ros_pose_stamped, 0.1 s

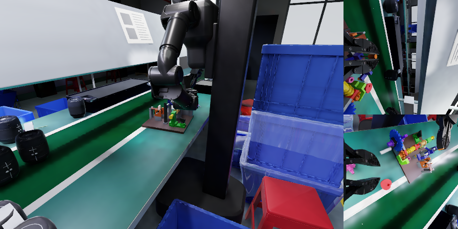R 147 -310 192, 24 52 -82, 91 -43 0, 30. L 163 12 211, 86 -50 -11, -50 -86 1, 12. Camera -341 1039 533, 40 -83 -38, -90 -43 0
right_pose: {position: {x: 0.1466, y: -0.3099, z: 0.1917}, orientation: {x: -0.805, y: -0.511, z: -0.253, w: 0.163}}
right_gripper: {position: 0.0304}
left_pose: {position: {x: 0.1633, y: 0.0123, z: 0.2109}, orientation: {x: 0.721, y: -0.190, z: 0.643, w: 0.178}}
left_gripper: {position: 0.0124}

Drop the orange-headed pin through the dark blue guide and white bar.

right_pose: {position: {x: 0.1468, y: -0.3101, z: 0.1918}, orientation: {x: -0.806, y: -0.510, z: -0.253, w: 0.163}}
right_gripper: {position: 0.0312}
left_pose: {position: {x: 0.1642, y: 0.0128, z: 0.2065}, orientation: {x: 0.721, y: -0.189, z: 0.643, w: 0.177}}
left_gripper: {position: 0.0000}
